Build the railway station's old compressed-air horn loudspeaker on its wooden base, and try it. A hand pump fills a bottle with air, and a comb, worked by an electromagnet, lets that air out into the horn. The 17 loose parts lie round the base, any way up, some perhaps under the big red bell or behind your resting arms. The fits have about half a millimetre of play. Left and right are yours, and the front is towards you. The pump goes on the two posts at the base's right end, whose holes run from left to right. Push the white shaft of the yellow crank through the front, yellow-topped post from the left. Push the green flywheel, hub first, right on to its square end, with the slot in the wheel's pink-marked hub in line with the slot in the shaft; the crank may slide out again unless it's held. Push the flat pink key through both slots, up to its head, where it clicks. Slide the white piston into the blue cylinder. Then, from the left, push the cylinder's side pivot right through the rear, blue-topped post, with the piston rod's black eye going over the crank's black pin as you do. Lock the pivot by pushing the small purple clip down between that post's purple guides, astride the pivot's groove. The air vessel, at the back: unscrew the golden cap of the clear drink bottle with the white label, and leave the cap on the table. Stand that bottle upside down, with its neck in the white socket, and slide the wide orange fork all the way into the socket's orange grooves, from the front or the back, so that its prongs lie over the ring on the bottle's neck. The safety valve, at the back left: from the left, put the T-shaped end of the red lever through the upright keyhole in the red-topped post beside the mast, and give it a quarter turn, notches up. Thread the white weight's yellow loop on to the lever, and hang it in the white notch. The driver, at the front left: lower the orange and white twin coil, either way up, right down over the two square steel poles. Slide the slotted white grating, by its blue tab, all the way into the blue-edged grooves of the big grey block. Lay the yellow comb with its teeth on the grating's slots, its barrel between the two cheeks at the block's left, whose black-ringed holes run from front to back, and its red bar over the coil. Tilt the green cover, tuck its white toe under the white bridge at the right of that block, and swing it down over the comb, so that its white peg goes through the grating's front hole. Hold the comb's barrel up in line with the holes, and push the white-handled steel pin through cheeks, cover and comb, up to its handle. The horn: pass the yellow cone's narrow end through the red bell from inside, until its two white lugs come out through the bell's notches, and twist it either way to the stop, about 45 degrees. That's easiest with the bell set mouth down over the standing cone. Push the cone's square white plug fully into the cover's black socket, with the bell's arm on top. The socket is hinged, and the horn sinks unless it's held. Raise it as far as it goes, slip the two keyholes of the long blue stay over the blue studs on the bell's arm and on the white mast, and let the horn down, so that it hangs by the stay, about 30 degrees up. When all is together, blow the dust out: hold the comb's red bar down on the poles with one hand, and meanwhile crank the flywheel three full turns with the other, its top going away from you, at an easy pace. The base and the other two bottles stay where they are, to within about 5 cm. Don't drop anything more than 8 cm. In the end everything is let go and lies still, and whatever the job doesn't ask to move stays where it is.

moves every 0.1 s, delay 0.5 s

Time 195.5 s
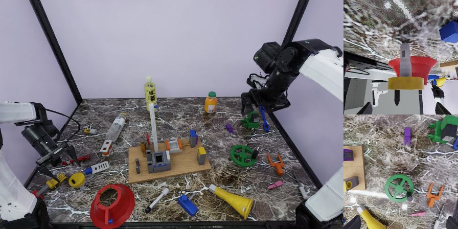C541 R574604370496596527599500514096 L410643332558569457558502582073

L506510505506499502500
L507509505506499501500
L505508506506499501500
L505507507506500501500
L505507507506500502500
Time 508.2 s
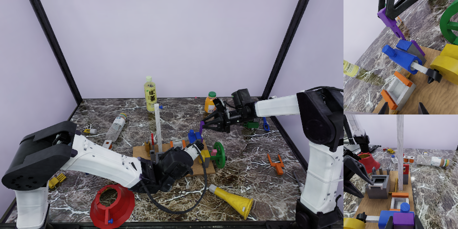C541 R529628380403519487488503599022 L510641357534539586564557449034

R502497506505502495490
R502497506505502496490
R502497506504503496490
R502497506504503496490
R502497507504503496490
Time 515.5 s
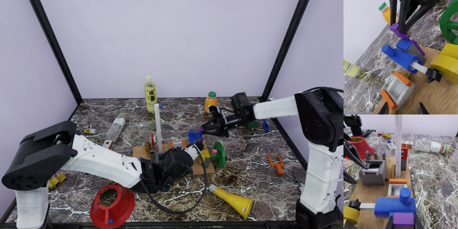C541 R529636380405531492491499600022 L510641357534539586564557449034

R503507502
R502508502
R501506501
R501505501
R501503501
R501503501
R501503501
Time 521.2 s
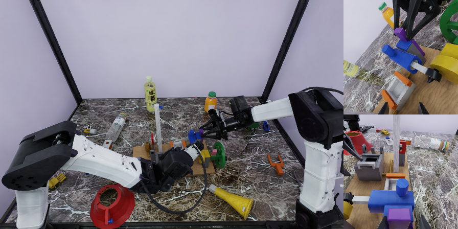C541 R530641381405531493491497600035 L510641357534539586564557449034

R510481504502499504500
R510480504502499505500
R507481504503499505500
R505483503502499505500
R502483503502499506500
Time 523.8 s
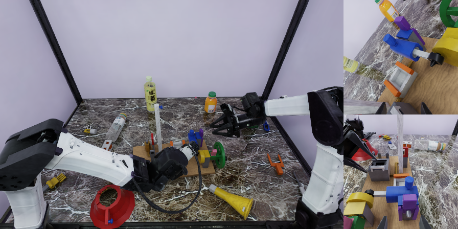C541 R540631377405531496496502600035 L504639355534545583561556444039

R523493494488521487500 L446505492482502507500
R518503496489517489500 L460507491486502505500
R519505495488517489500 L462508491485503505500
R520505495487518489500 L460508490485503506500
R523500493487520488500 L451508491483503506500
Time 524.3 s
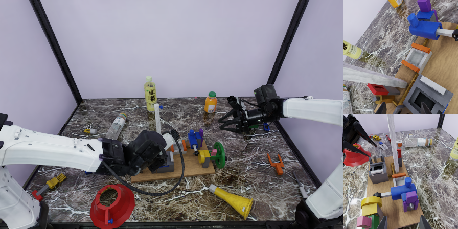C541 R545621374408538510514507599035 L487632355532558575560549436039

R520500495491517490500 L462504492487503505500
R520498496491517490500 L462504490487504505500
R521499498491518490500 L461507488485506506500
R524496497490520488500 L452508488483505507500
R520496500493517490500 L462506489487505506500
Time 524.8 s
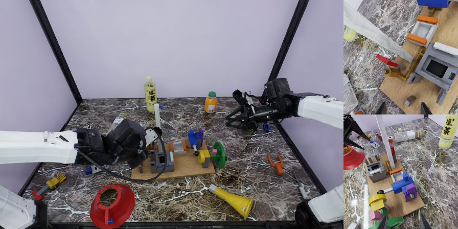C541 R550615371414547521530513594035 L472633354529571564558540429039

R521498499494517490500 L464505486487506506500
R522504499492518490500 L463507485485507506500
R525507497491520488500 L453507487483506506500
R521506499493517490500 L464503488487505504500
R522505499494518490500 L467501486486507504500
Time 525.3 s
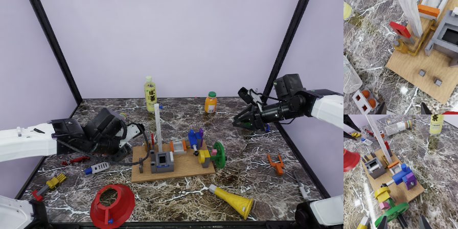C541 R555611366422556528545519587035 L456632354525581554558532425039

R523506499494519489500 L468500485486508503500
R525507498493520488500 L460500487484507503500
R526506496493521488500 L456504489484507503500
R527506495492522488500 L460508486484509502500
R527506495492522488500 L464513486484509502500
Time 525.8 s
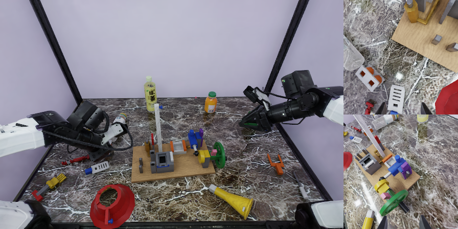C541 R560609363431564534559521578035 L441635353519589541556524421039

R527506495492522487500 L468520486485509501500
R526506495493521487500 L472523487486509501500
R525506496494519488500 L477524487487508500500
R522505498495517489500 L483522486489508500500
R521504499496516490500 L489521487490507499500
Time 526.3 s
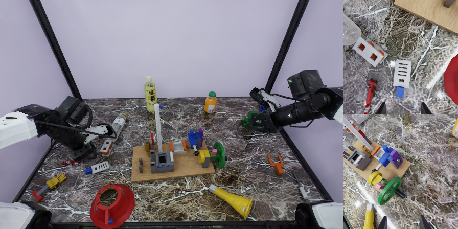C541 R567610359444573540574521564035 L424637351514596526556514418039

R520503500496515490500 L494518489493506498500
R519503500497515490500 L497517491494505497500
R518502500498513491500 L498515494495504497500
R516502501499512491500 L499512496496503497500
R515502502499511492500 L500510497497502497500
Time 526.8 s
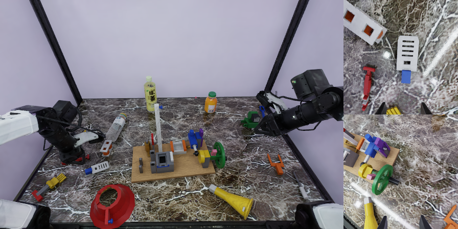C541 R573611355458581541586519548035 L413645349511599513552506415039

R515501503500510492500 L502511497498502496500
R515501503500510492500 L503511496498502496500
R515501503500510492500 L503511497498502496500
R513500505500509493500 L504508497498502496500
R511500506501507494500 L504506497498501496500
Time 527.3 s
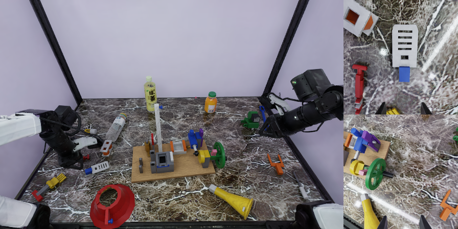C541 R576611353468586540591517538035 L410650348510599507550502413040

R509500507502506495500 L503504496498501497500
R508501507502505495500 L503503496497501497500
R508501508502504495500 L503503495497501497500
R508501507502504495500 L503503495497501497500
R507501507502504495500 L503502495498501497500
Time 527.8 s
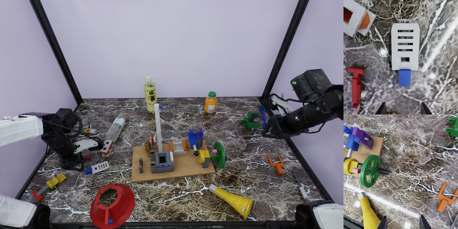C541 R579611351473588540594515531035 L410653348510599507549502413040

R505500506502503496500 L502501496498501497500
R503500506502502498500 L501501496
R501500505 L500500498
R500499505 L500500498
R499500503 L500500498
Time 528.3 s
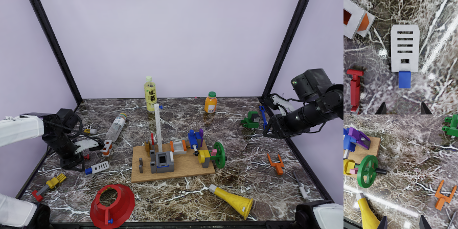C541 R580611351476588540595513529035 L411653348511599507549501413040

L500500498
hold
hold
hold
hold
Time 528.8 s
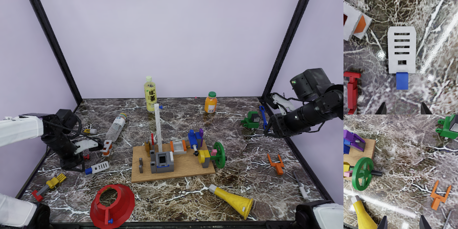C541 R581611353479588542596510527035 L411653348514599506548499412040

L500503501
L501507501
L503514503501501500500
L503518503
L504518506
L504512509504501500500
L504509511505500500500
L505508510505500500500
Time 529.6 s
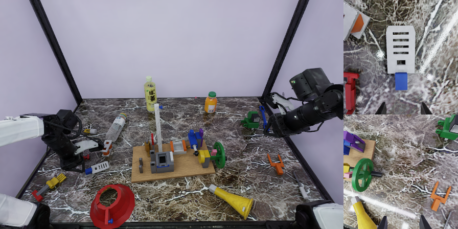C541 R581611353479588543596510527035 L411654347514599504548497412040

L505509508504500500500
L505510507503500500500
L504508508503500500500
L503507508504499500500
L503507507504499500500
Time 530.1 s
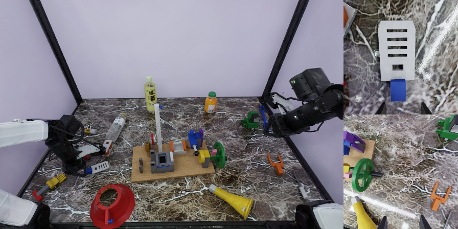C541 R581611353479588543596510527035 L411660346513599503548496412040

L503505507504499500500
L503503507503499500500
L503501507503499500500
L503500506
L503500506
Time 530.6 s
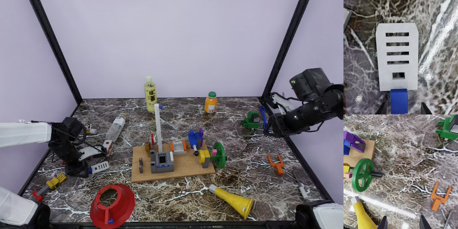C541 R581611353479588543596510527035 L412663347514599503547496412040

L503500506
L503500505
L501500504
hold
hold
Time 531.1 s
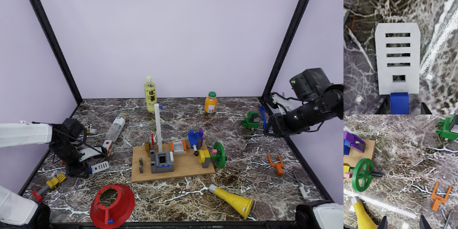C541 R581611353479588543596510527035 L412664347514599504548497412040

hold
hold
hold
hold
hold
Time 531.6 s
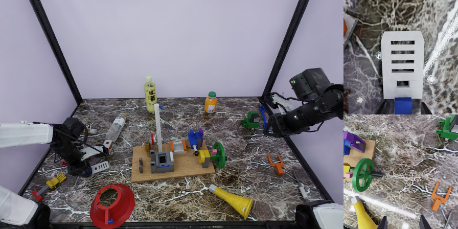C541 R581611353479588543596510527035 L413664349514599506548499412040

hold
L499500499500500500468
L499500499500500500468
L499500499500501500480
L500500499500501500491
L500500499500501500491
L500500499500501500491
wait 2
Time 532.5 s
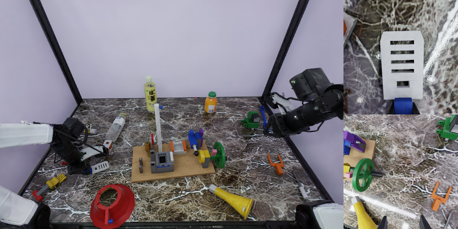C541 R581611353479588543596510527035 L413664348514599506548499412018

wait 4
L500496499
L500492499
L501478499
L502464500500499500490
L508446501501497500490
L512433501502494500490
L518428495501491500490
L519427489498488500490
L519428484496486500490
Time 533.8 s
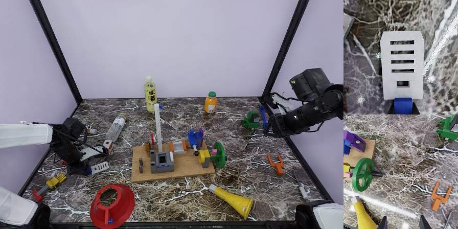C541 R581611353479588542596510527035 L413662347514599505548497412018

L518428483496484500490
L520434481496482500490
L522439480496480501490
L528456478496477501490
L532471478497474501490
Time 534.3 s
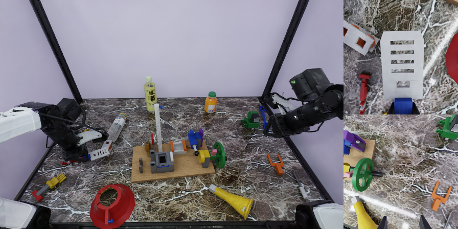C541 R581611353479588542596510527035 L419639349515598511550502413018

L528486482497475501490
L530492485498473501490
L533492490500471500490
L537492492502471499490
L540493492503471498490
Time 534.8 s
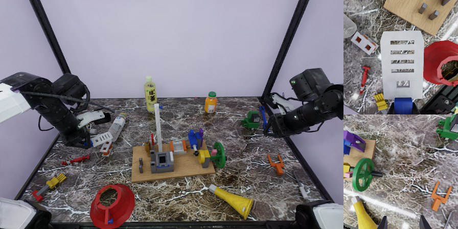C541 R581611353479588542596510527035 L431617344515598513560502420018

L540493493504470498490
L540491495505470497490
L542491495505470497490
L543491495505470497490
L542492495505471497490
